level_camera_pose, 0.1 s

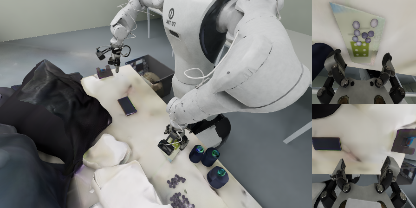R -291 514 822, -30 94 -18, -52 0 85, 109. L 104 651 349, 0 100 0, -75 0 66, 109. Camera 677, 0 73 69, 100 -1 0
R427628456470594482448500585109 L526663337500600500425500566109

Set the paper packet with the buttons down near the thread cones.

R427628456470594482447500585110 L523655336500600500425500566110
